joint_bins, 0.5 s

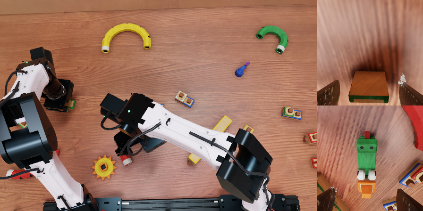R joints 58 115 96 -75 7 -60, 211 51 122, 8 -12 -99, 88 48 1, 60. L joints 16 119 79 -51 0 -65, 356 353 26, -1 0 -100, 99 -16 -1, 58. Camera 19 24 908, 34 1 -94, -2 -100 -1

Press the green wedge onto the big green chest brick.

128 128 128 128 128 128 167 128 127 126 130 128 128 0
